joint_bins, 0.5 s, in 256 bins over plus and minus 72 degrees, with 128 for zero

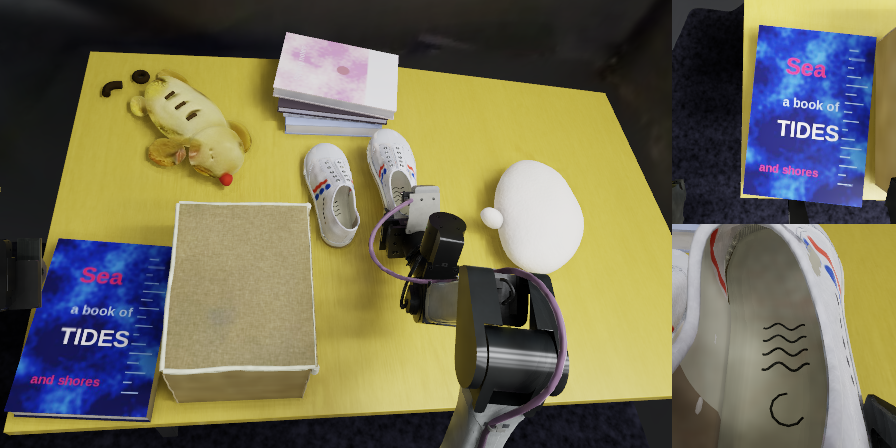R joints -8 118 49 45 -8 -6, 505 -273 65, 92 1 -40, 4 -100 5, 65. L joints 14 74 91 -80 6 11, 271 278 306, 47 1 -88, 3 -100 1, 90. Camera 1 2 853, 51 -15 -84, -8 -99 14

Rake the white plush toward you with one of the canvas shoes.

129 138 128 134 129 128 74 128 128 128 128 128 128 255
